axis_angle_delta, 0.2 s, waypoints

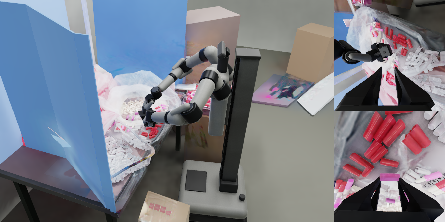R 449 -74 41, 3 -7 -100, 83 55 -1, 40. L 393 81 178, 20 -73 -66, 0 67 -74, 30. Camera 78 1514 1246, 12 -82 -56, -99 -14 0

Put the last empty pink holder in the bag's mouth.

right position: 3.1 -3.0 1.9; rotation: 0.05 -0.15 -0.99 7.5; gripper: 0.0
left position: 0.0 0.0 0.0; rotation: 0.92 -0.37 -0.12 0.1; gripper: 3.0
